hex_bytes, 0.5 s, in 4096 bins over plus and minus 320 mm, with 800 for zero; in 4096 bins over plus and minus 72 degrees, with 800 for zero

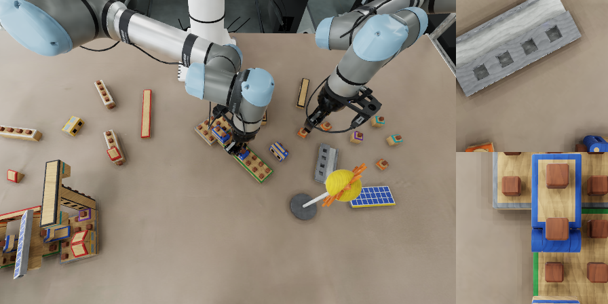R 73 643 319, 0 100 0, 73 0 68, 32. L 294 545 363, -1 100 -1, -73 -1 -68, 43. Camera 697, 5 90 43, 100 -5 0

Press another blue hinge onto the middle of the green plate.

7FC80381D800800800FF3800800800800800800842
